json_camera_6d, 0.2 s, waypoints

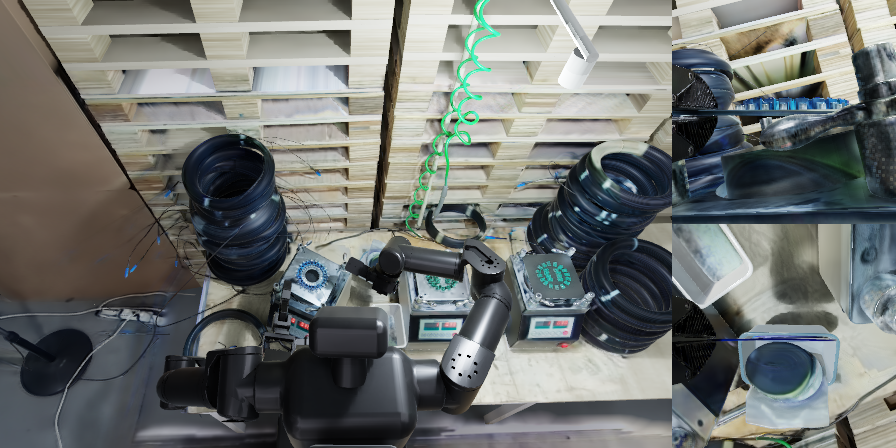R 178 210 1423, 16 18 97, 45 -89 9, 1. L -164 205 1341, 8 -85 51, -23 49 84, 4. Camera 1518, 0 -57 -82
{"right": {"position": [0.178, 0.210, 1.423], "rotation": [-0.880, -0.419, 0.224, 0.447, -0.890, 0.087], "gripper": 0.001}, "left": {"position": [-0.164, 0.205, 1.341], "rotation": [0.970, 0.183, 0.157, -0.228, 0.486, 0.843], "gripper": 0.004}}

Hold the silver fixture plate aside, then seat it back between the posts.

{"right": {"position": [0.178, 0.210, 1.423], "rotation": [-0.880, -0.419, 0.224, 0.446, -0.891, 0.087], "gripper": 0.000}, "left": {"position": [-0.168, 0.199, 1.335], "rotation": [0.969, 0.186, 0.163, -0.233, 0.473, 0.849], "gripper": 0.000}}
